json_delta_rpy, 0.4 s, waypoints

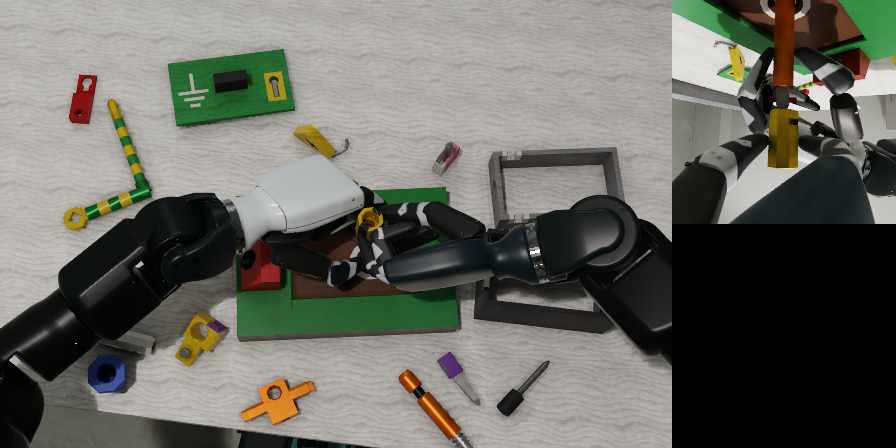R 494 4 158, 46 77 -45, -87 50 -4, 23, tips -7 71 200, 0 112 197, -12 80 139, -35 88 135, -57 99 133. L 493 -1 84, -33 -62 -71, 85 -53 6, 17, tips -15 90 186, -7 160 172, 5 111 123, 28 117 119, 51 127 115. Camera 196 -3 1006, 33 5 -94, 14 -99 0

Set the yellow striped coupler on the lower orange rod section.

{"right": {"position": {"x": -2.1, "y": -5.0, "z": 7.2}, "rotation": {"roll": -2.3, "pitch": 0.8, "yaw": -0.7}, "grip": 0.00, "index": {"index_x": 0.0, "index_y": -0.1, "index_z": 0.0}}, "left": {"rotation": {"roll": 0.0, "pitch": 0.0, "yaw": -0.1}, "grip": 0.00, "thumb": {"thumb_x": -0.2, "thumb_y": -0.6, "thumb_z": -0.2}}}
